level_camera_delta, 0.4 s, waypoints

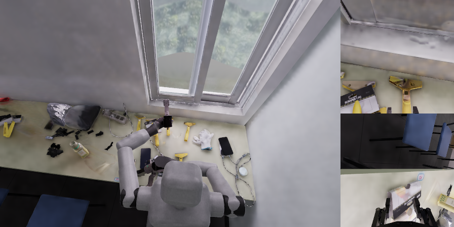R -243 1291 303, -73 67 -11, -67 -74 -10, 43. L -22 1226 724, -6 83 55, 100 1 10, 41. Camera 1328, 1 84 54, 100 -1 0

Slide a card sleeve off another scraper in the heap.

R602448534507531523501 L458492434501491500501
